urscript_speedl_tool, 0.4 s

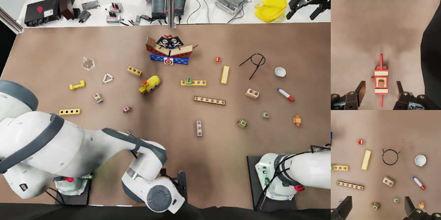R 494 495 530, -6 100 -5, 100 6 1, 87. L -38 853 -91, 0 100 0, 4 0 -100, 56. Camera 946, -4 95 32, 100 4 0

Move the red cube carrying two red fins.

speedl(in_tool([0.000, 0.000, 0.000, 0.00, 0.00, 0.00]), a=5) # right
rq_move(2) # right
speedl(in_tool([0.000, 0.000, 0.000, 0.00, 0.00, 0.00]), a=5) # left
rq_move(92) # left
